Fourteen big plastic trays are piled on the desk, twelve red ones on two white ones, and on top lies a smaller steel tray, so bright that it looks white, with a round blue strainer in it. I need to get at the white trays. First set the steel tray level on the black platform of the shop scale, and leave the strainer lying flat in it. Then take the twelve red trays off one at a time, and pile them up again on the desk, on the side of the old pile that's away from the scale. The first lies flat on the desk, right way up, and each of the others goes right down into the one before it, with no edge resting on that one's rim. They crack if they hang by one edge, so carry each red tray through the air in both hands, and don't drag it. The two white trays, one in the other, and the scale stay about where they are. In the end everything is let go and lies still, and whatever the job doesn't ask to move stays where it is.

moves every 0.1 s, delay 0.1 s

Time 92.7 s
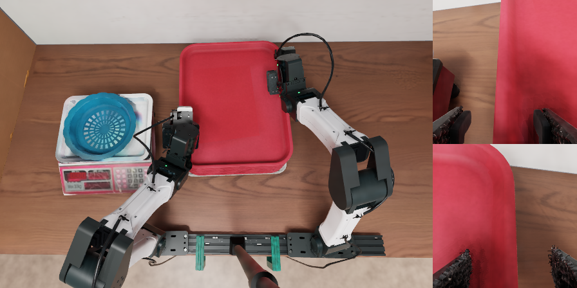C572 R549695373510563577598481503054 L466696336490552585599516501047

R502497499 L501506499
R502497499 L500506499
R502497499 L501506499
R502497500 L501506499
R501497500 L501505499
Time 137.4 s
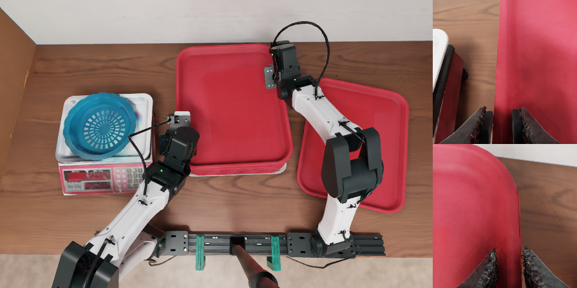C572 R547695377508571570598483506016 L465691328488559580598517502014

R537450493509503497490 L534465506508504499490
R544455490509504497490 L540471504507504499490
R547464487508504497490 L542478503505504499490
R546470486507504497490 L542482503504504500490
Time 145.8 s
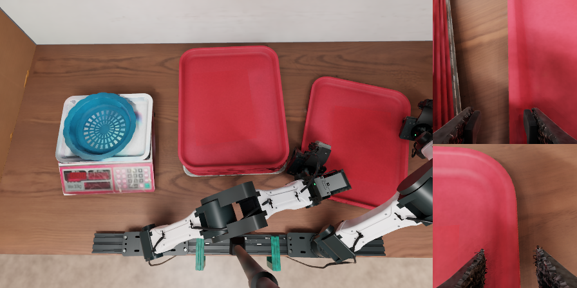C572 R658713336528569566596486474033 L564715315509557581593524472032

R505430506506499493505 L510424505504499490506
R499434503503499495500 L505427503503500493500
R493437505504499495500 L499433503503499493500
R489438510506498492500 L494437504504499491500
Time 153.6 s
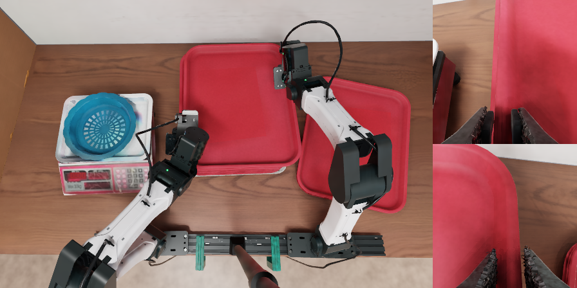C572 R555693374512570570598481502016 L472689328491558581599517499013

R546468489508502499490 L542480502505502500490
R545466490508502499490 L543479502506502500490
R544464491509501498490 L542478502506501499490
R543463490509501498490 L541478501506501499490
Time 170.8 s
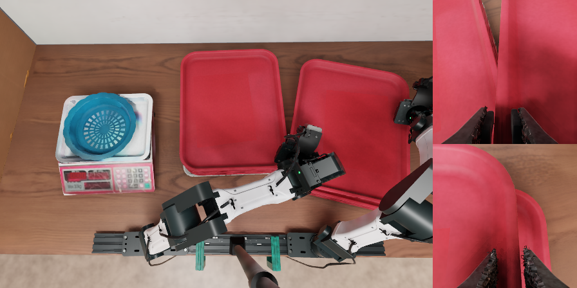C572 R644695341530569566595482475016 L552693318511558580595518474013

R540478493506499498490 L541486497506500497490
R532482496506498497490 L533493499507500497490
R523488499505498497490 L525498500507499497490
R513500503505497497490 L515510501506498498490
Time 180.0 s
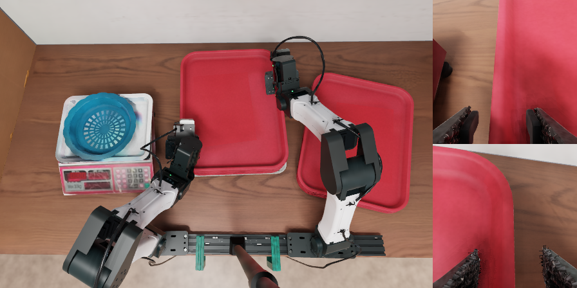C572 R548705378510564576598480504042 L466707330489553584599517502035

R498507499 L498502502
R499505499 L499502501
hold
hold
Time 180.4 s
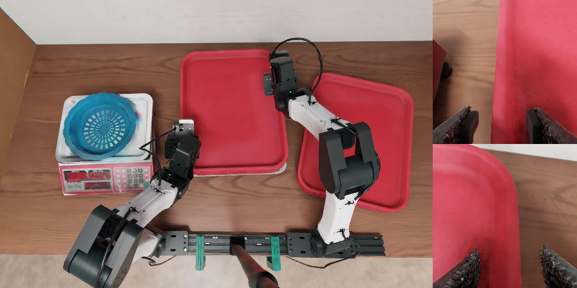C572 R548706378511565575598480503042 L466707331490554584599517501035

hold
hold
R500501500500500499478 L499500500500500500484
R500501500500500499478 L498500500500500500484
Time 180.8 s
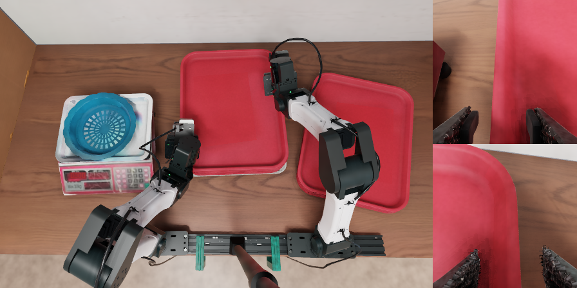C572 R548706378511565575598480503036 L466707331490554584599517501032

R500501500500500499470 L499500500500500500472
R500500500500500500480 L500500500500500500479
R500500500500499500485 L500499500500500500486
R500499500500499500485 L500499500500500500486
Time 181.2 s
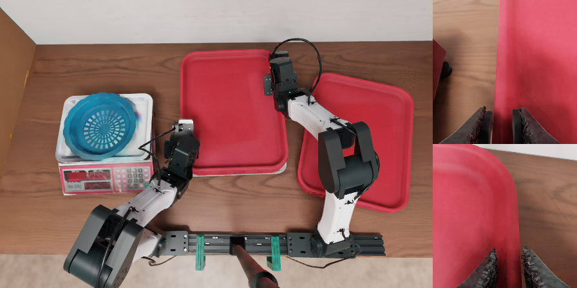C572 R548707378511565575598480502016 L465707331490554584599517501014

R500500500500499499485 L500499500500500500486
R499480506505500500490 L502484506504499498490
R498461512510500502490 L503468511509499497490
R499452508507500501490 L502455508506499498490
R500444504503500500490 L502443505503500499490
R505438502503501499490 L505440505504500499490
R509436502505501499490 L508443506505501499490
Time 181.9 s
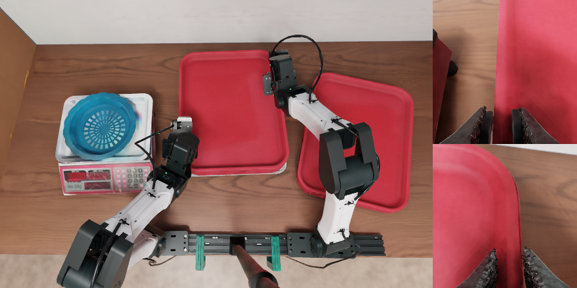C572 R547705377510569572598482504016 L465702329490558581599517500014

R522439501508501498490 L519453506507501499490
R534443499510502498490 L529458507508502499490
R543448495510502498490 L539464506509502499490
R548458491508503498490 L544472504508503499490
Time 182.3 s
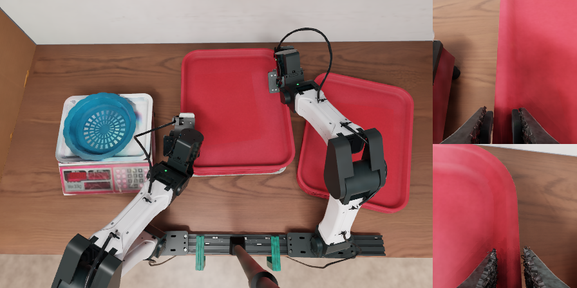C572 R552699374511570570598482502016 L469695328490559580598517499014

R547465490507502498490 L543477503507503499490
R545468490507502498490 L542479502506502499490
R544467490508502498490 L542478501506502500490
R545465490508501498490 L542478502506502499490
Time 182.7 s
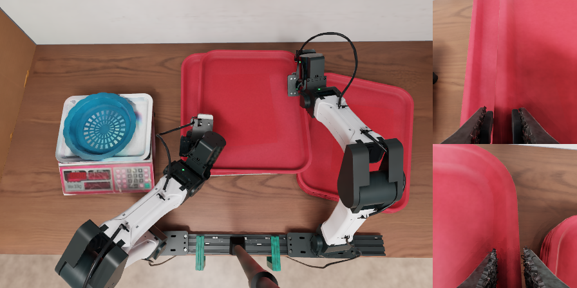C572 R566699370514570570598482498016 L482695327494558581598517494014

R545464490508501498490 L542478501507502499490
R545464490508501498490 L543478501507501499490
R544466490508501498490 L542479500506501499490
R543467490508501497490 L542479500506501499490
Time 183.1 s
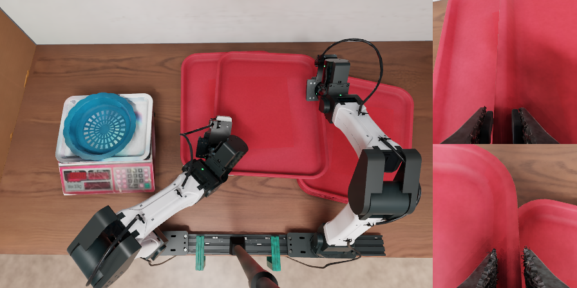C572 R581698365517571569598482494016 L494695326498558581598517490014

R542466490509501497490 L541480500506501499490
R542465491509501497490 L541480500507501499490
R543465491509501497490 L542480500507501499490
R543465490508500497490 L542480499507501499490
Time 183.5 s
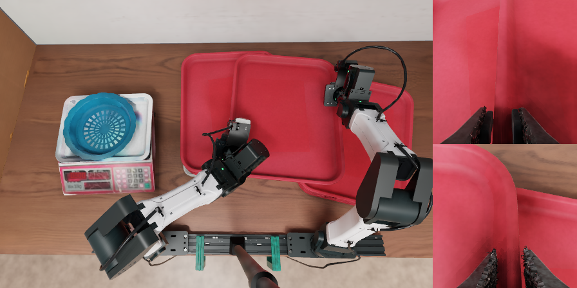C572 R596699359519571568598483490016 L508695324501558581597517486014

R543466489508500497490 L543481499506501499490
R543466489508500496490 L543481498506501499490
R542466489508500496490 L542481498506501499490
R541466490508500496490 L541481498506501498490
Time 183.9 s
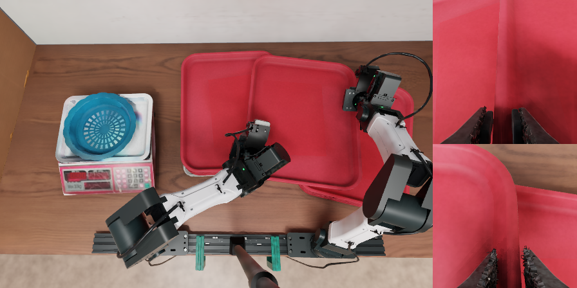C572 R608699355521571567598484486015 L519695323504558581597518483014

R541465490509500496490 L542481498507501499490
R541466490509500496490 L542482497506500498490
R541467489508500496490 L543482497506500498490
R541468490508500496490 L542483497506500498490
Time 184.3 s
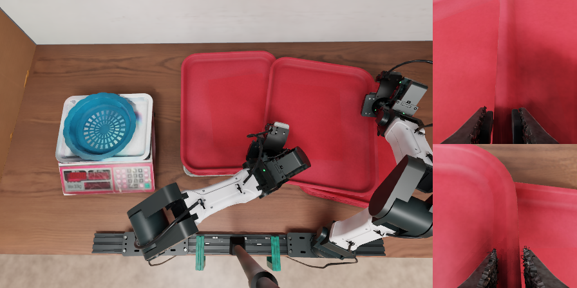C572 R622699349524570567597484482015 L532695321507558581596518479014

R540468492508499495490 L542483497507500498490
R540469494507499495490 L542483498507500498490
R541469496507499496490 L542483498507500498490
R540471497507499496490 L540483499507500499490
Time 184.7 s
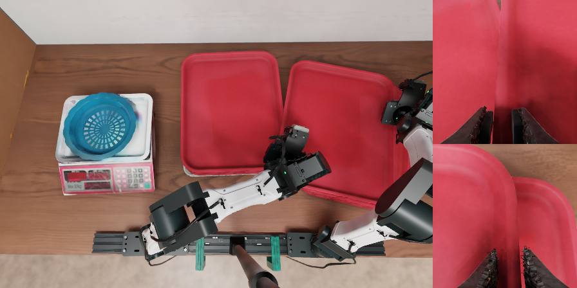C572 R637698343528569566596483477015 L545696319510559580595517475014

R541474496506499497490 L540484498507500499490
R541476495506499497490 L542485497507500499490
R541476495506498496490 L542486496507500498490
R532481497506498496490 L534492497507500498490
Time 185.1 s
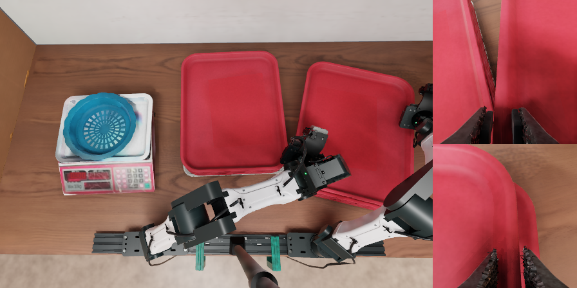C572 R650698338531569566595483474015 L557696318513558580595517472014

R524485500505497496490 L526497498507499498490
R516496504505497497490 L516507500506498499490
R511502507506497496490 L512515502507498498490
R506497507505496496490 L508509501507498499490
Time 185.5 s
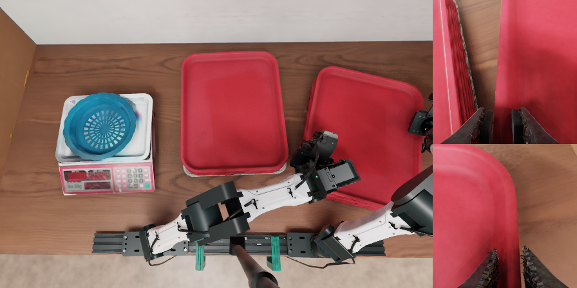C572 R657702336532568566595483472015 L564701317515558580594517471014

R502502502503497498490 L503510499506498500490
R500506501503497499490 L502511498505498501490
R500504501502497499490 L502509498505498501490
R499504500502497499490 L501508498505498501490
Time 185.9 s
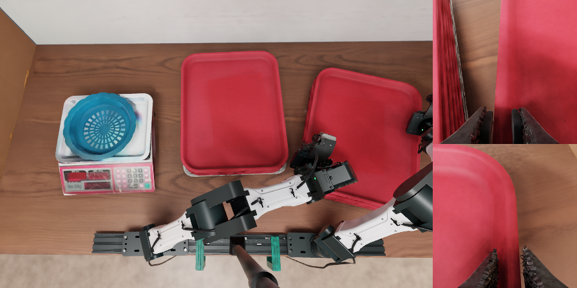C572 R658706337532566568594482472015 L566707317515557581595516472014

R500501500502498499490 L501507498505499501490
R500499500502498499490 L501505498505498501490
R500500500502498499490 L501504498505498502490
R500499500502498499490 L501504498505498501490
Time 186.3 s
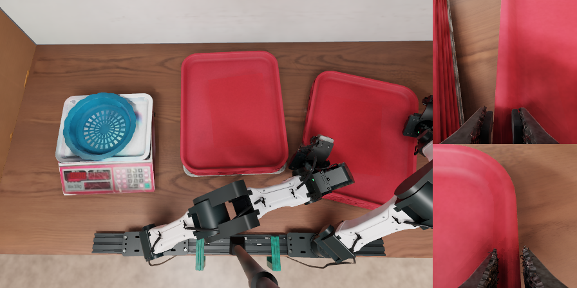C572 R658710337532566568594482473015 L565710317515557581595515471014

R500497500502498499490 L501502498505498501490
R500497501 L501502499505498501490
R500499501 L501503499505499501490
R501502501 L501505500505499501490
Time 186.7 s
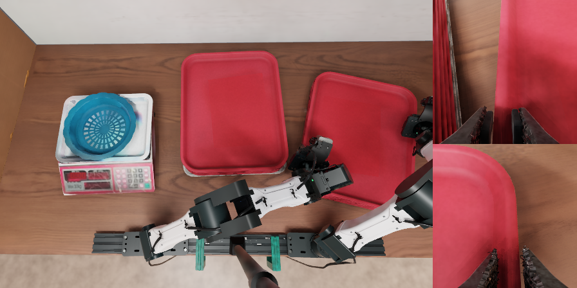C572 R658711337533565568594482473015 L566712317515557581595515472014

R500504501 L500506500504499502490
R500504500 L500506500504499502490
R500502499 L500504499503499502490
L500503499503499502490
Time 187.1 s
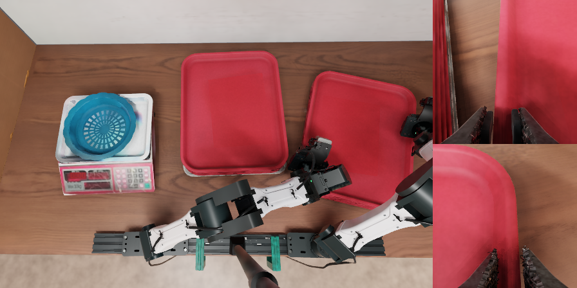C572 R658712338532564570595483473015 L566713318515555582595515472013

L500502499503499502490
L500502499503499502490
L500502499503499502490
L500502499503499502490
L500501499503499502490
L500501499503499502490
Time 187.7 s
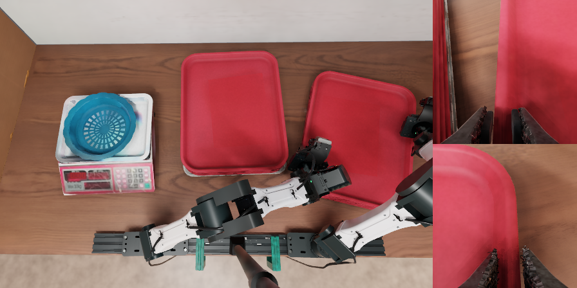C572 R658712338532564570595483473015 L566714318515555582595516472013

hold
hold
hold
hold
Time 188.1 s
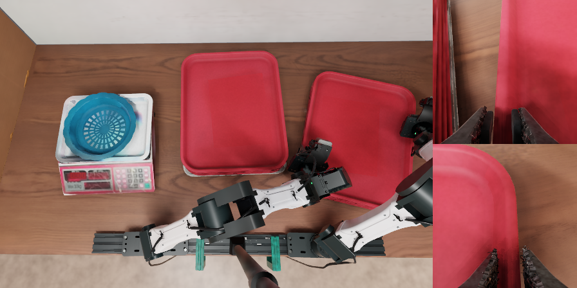C572 R658712338532564570595483473015 L566714317514553584595517473013

hold
hold
hold
R503494502502500499506 L502498500498501499506
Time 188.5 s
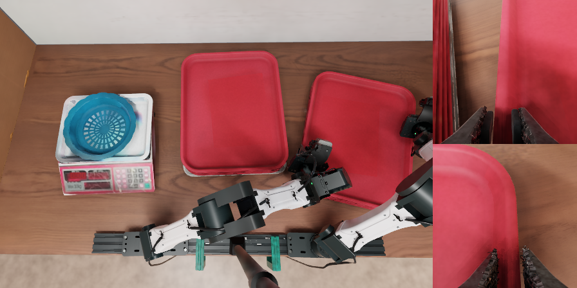C572 R658712338532564570595483473015 L566714317514553584595518474013

R506489505505501499500 L504495499498501497500
R506489505505500499519 L504495499498501497519
R504489506505500500519 L503495499498501497519
R504490505504501501510 L503495499498501497511
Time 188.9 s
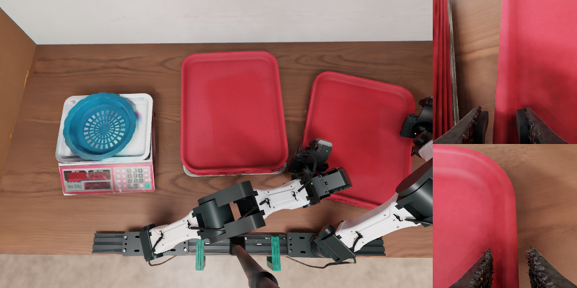C572 R658712338532564570595481474028 L566714317513553584595518474026

R504491505505502502500 L504493499497501497500
R504491505505502502500 L504493499497501497500
R504491505505502503500 L504493499498501496500
R502485504504502503500 L507485500498501496500
